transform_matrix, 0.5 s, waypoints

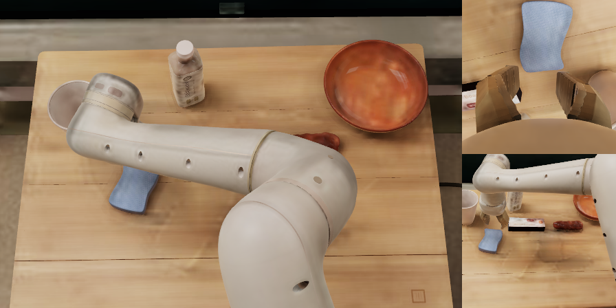R 670 163 94, 18 -4 -98, 23 97 0, 91. Camera 145 -1 1326, 39 -1 -92, -2 -100 0
matrix: -0.958 0.227 0.176 0.670 0.223 0.974 -0.043 0.163 -0.181 -0.002 -0.983 0.094; gripper: 0.091

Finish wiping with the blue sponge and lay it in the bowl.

matrix: -0.948 0.269 0.169 0.648 0.265 0.963 -0.046 0.173 -0.175 0.001 -0.985 0.025; gripper: 0.092
